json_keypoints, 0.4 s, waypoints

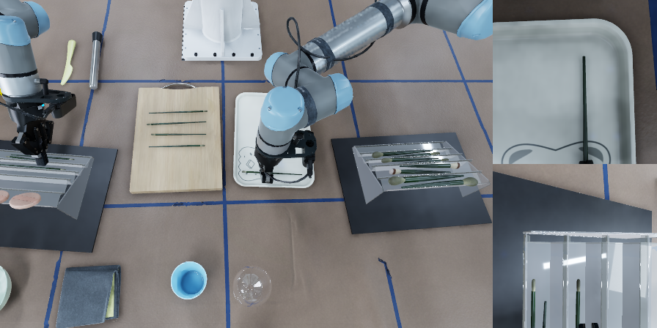R 492 -459 64, 59 -6 -81, 80 -8 59, 9. L 520 100 18, 0 -1 -100, 100 -9 0, 3. Camera 847 -13 808, -40 8 -91, 6 100 6
{"right": {"points": [421.3, -451.1, 161.5, 480.1, -457.6, 56.1, 503.0, -459.9, 72.9]}, "left": {"points": [519.9, 100.6, 138.0, 531.6, 98.9, 18.0, 508.4, 100.9, 18.0]}}

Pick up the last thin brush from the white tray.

{"right": {"points": [414.4, -451.2, 183.6, 472.1, -457.6, 77.4, 497.1, -460.1, 95.8]}, "left": {"points": [519.9, 100.6, 157.9, 530.1, 98.9, 37.9, 509.9, 100.7, 37.9]}}
